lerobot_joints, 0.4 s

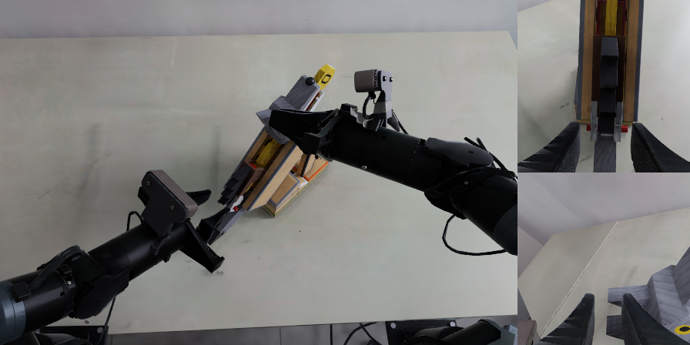R joints 21 75 -41 -75 -40 105, 287 -50 299, 49 84 -21, 54 -49 -68, 18. L joints -52 73 -20 -17 -18 11, 215 56 164, 61 -62 -49, -71 -70 0, 38. Camera 4 0 717, 44 -3 -90, -2 -100 2
{"right_j1.pos": 20.8, "right_j2.pos": 74.8, "right_j3.pos": -41.0, "right_j4.pos": -74.7, "right_j5.pos": -40.1, "right_j6.pos": 105.0, "right_grip.pos": 18, "left_j1.pos": -52.3, "left_j2.pos": 73.4, "left_j3.pos": -19.6, "left_j4.pos": -17.0, "left_j5.pos": -18.3, "left_j6.pos": 10.9, "left_grip.pos": 38}

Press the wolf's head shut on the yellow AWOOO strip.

{"right_j1.pos": 20.8, "right_j2.pos": 74.8, "right_j3.pos": -41.0, "right_j4.pos": -74.7, "right_j5.pos": -40.1, "right_j6.pos": 105.0, "right_grip.pos": 17, "left_j1.pos": -52.8, "left_j2.pos": 72.1, "left_j3.pos": -15.9, "left_j4.pos": -27.5, "left_j5.pos": -10.1, "left_j6.pos": 21.1, "left_grip.pos": 0}
